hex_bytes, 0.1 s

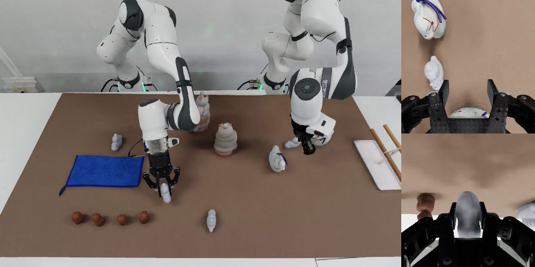R -119 817 327, 13 76 -64, 98 -2 19, 35. L 428 757 503, 34 94 4, 11 1 -99, 58. Camera 875, 1 80 60, 100 -2 0

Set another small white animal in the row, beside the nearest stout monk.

7917F98927FC7F87F9FFF7FF8077FC800800800579
